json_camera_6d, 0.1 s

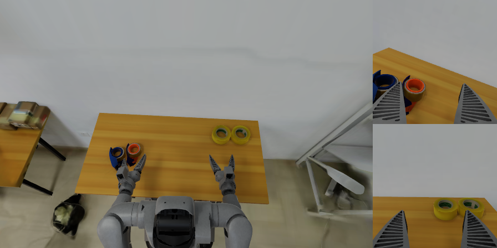R 201 190 1255, -4 -63 77, 100 0 5, 119. L -303 201 1269, 0 -60 80, 96 -23 -18, 119. Camera 1378, 1 -52 -86
{"right": {"position": [0.201, 0.190, 1.255], "rotation": [0.031, -0.775, -0.632, 0.999, 0.002, 0.047], "gripper": 0.119}, "left": {"position": [-0.303, 0.201, 1.269], "rotation": [-0.290, -0.769, -0.570, 0.957, -0.230, -0.176], "gripper": 0.119}}

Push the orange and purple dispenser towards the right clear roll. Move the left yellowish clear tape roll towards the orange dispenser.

{"right": {"position": [0.202, 0.187, 1.260], "rotation": [0.028, -0.780, -0.625, 0.999, -0.005, 0.051], "gripper": 0.080}, "left": {"position": [-0.305, 0.201, 1.273], "rotation": [-0.276, -0.783, -0.557, 0.961, -0.217, -0.171], "gripper": 0.113}}
